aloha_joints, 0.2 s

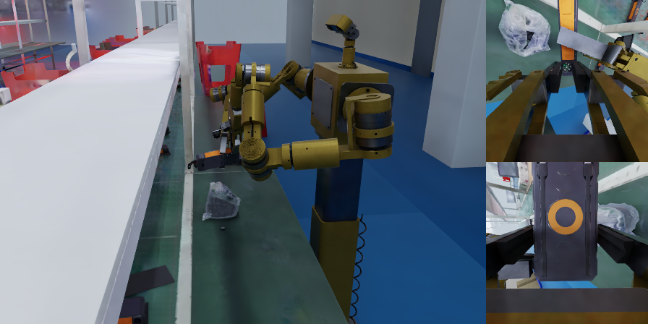R joints -52 58 67 -112 71 78 66, 406 -24 209, 17 80 -57, 0 -58 -82, 85. L joints 8 89 -42 -90 -75 98 -105, 360 -8 271, 0 -58 -82, 17 -81 57, 19. Camera 484 1496 760, -10 -93 -34, -99 10 0
[0.148, 1.555, -0.738, -1.572, -1.310, 1.709, -1.836, 0.21, -0.901, 1.018, 1.176, -1.961, 1.245, 1.369, 1.153, 0.93]

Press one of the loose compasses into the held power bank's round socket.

[0.137, 1.550, -0.747, -1.575, -1.322, 1.720, -1.839, 0.00, -0.901, 1.018, 1.176, -1.961, 1.245, 1.369, 1.153, 0.72]
